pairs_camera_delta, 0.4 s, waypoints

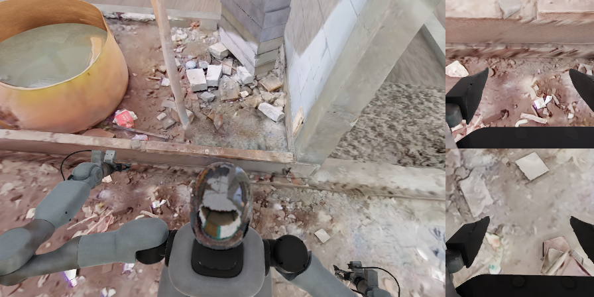R 622 610 1180, 0 2 100, 100 2 0, 87. L -529 82 1195, 3 -6 100, 100 8 -2, 88. Camera 1540, 2 -52 -85

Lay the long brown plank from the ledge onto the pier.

R: position x=-106 y=-113 z=+18 rotation rx=+1.0 ry=-10.5 rz=-16.0 grip=+1 | L: position x=+0 y=+0 z=+0 rotation rx=-0.1 ry=+0.0 rz=+0.0
